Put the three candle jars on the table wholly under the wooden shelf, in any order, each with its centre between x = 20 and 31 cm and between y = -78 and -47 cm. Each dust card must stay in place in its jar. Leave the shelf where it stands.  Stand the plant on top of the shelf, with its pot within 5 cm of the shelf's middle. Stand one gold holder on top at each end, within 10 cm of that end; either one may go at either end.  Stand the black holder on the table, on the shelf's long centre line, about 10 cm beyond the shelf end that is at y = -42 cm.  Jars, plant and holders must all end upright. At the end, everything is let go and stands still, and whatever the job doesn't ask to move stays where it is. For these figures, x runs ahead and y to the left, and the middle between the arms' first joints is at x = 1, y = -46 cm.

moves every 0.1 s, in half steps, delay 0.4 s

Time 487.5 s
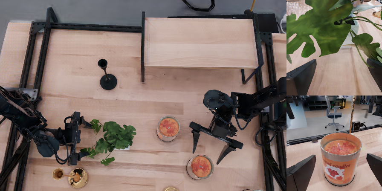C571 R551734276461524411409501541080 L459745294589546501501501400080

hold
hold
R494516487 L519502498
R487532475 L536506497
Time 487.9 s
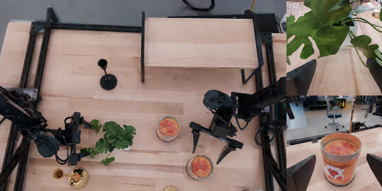C571 R551734276461524411409501541080 L460745293589545501501501400080

R483540466 L549508498
R483544466 L554510498
R485536471 L556512499
R489528479 L552512499
R493516490 L533508501
R493514490 L529506501
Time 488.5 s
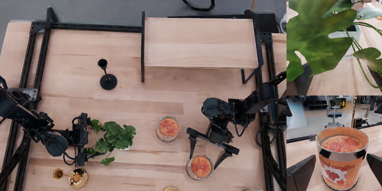C571 R549740272461524411409501540080 L467747293589546501501500400080

R493516488 L529506501
R495514489 L527504501
R498506495 L513504499
hold
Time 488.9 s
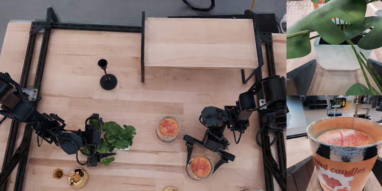C571 R547745268461525411409501540080 L476749293589546501501500400080

R500502500498500501483 L499500498499500498465
R500500500498500501483 L500500500499500498465
R500502500500500500489 L500500500499500498477
R500502500500500500489 L498500501500500500488
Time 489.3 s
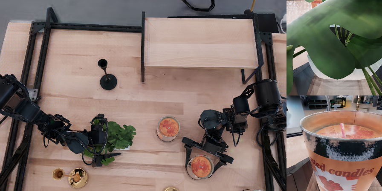C571 R547747266461525411409501540080 L480750293589546501501500400080

R500500500500500500489 L498502501500500500488
L500502500500500500489
R500492500 L502490499
R500486500 L500482500
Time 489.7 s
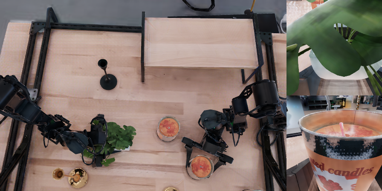C571 R547747266461524411409501540076 L480750292589545501501500400058

R500480500 L500474500
R502476499 L502468499
R500484500 L502478499
R500494500 L502490499
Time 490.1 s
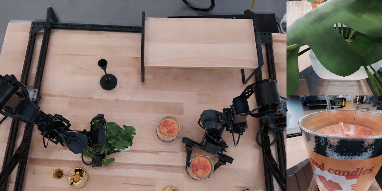C571 R547746266461525411409501541076 L479749293589546501501500400058

hold
hold
hold
R495492504499508503490 L507488506
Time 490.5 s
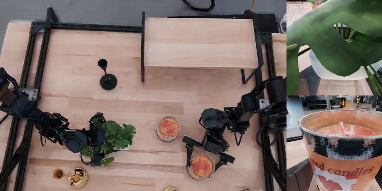C571 R547743266461525411409501541076 L479745293589546501501500400058

R493484510498516501490 L515482513
R490476517497528499490 L525468528501498497490
R488472523499536498490 L533458536
R487468525500538500490 L536452543502496499490
R487470525500538500490 L536450543
R492480517498524501490 L523466527
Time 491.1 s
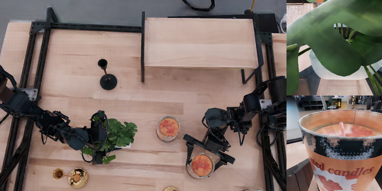C571 R546741267454524414412501547076 L481743295589546501501500400058

R492482517497526499490 L525466528499498498490
R492476521497532499490 L530458535499496498490
R495482518500526500490 L527464532
R494484520500526500490 L526466530
